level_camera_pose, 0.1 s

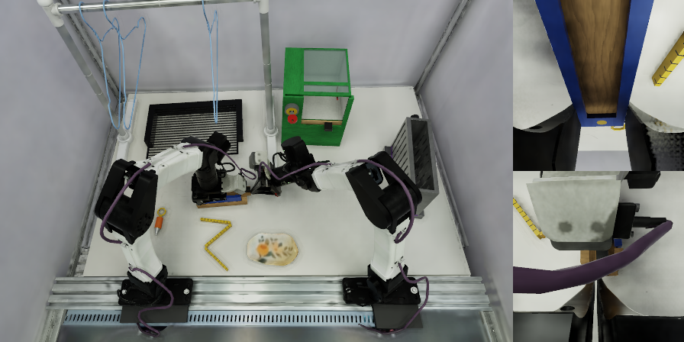R -48 918 462, -92 40 -5, -4 3 100, 0. L -212 938 456, -3 100 -1, 6 -1 -100, 44. Camera 980, -4 87 50, 100 4 0
R488730366408540495496503600000 L447734364497600499506499400044

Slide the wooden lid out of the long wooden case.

R486728367407537495495501600000 L447734364498600498505498400000
